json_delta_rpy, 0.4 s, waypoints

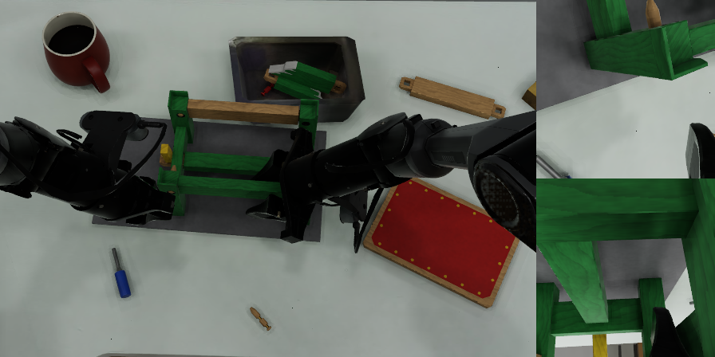R 334 41 79, 4 66 -75, -100 8 2, 37. L 299 162 126, 12 -50 -86, -28 -84 46, 11. Camera -23 23 955, 40 1 -92, 2 -100 0

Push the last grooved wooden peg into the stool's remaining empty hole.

{"right": {"position": {"x": -4.3, "y": -19.3, "z": 51.7}, "rotation": {"roll": -1.1, "pitch": -5.7, "yaw": 6.1}}, "left": {"position": {"x": -7.6, "y": -6.9, "z": 24.1}, "rotation": {"roll": 3.6, "pitch": -7.3, "yaw": -19.3}, "grip": 0.25}}
